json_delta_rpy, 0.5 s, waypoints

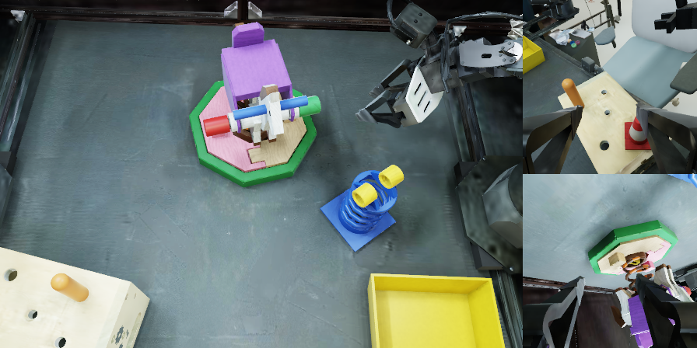R 150 -208 120, 20 65 -74, -82 52 23, 55. L -142 311 257, -61 -65 -45, -67 73 -13, 47. Camera -261 -11 699, 44 -4 -90, 1 -100 5

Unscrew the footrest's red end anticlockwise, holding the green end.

{"right": {"position": {"x": -8.9, "y": 43.0, "z": 35.6}, "rotation": {"roll": -1.8, "pitch": -9.9, "yaw": 28.7}, "grip": 0.84}, "left": {"position": {"x": 46.4, "y": -50.0, "z": 21.6}, "rotation": {"roll": -27.8, "pitch": -0.6, "yaw": 11.6}, "grip": 0.82}}
